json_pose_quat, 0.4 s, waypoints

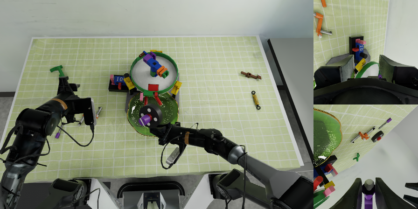R 200 -18 178, 34 84 -42, -62 54 58, 15. L 300 243 295, 70 -5 -71, 71 0 71, 43. Camera -3 1 868, 41 -4 -91, -4 -100 3
{"right": {"position": [0.200, -0.018, 0.178], "rotation": [0.318, -0.209, 0.816, 0.434], "gripper": 0.015}, "left": {"position": [0.300, 0.243, 0.295], "rotation": [0.285, 0.661, 0.646, 0.255], "gripper": 0.043}}

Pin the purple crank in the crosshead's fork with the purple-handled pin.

{"right": {"rotation": [0.318, -0.210, 0.816, 0.433], "gripper": 0.000}, "left": {"position": [0.308, 0.324, 0.224], "rotation": [0.226, 0.501, 0.817, 0.175], "gripper": 0.044}}
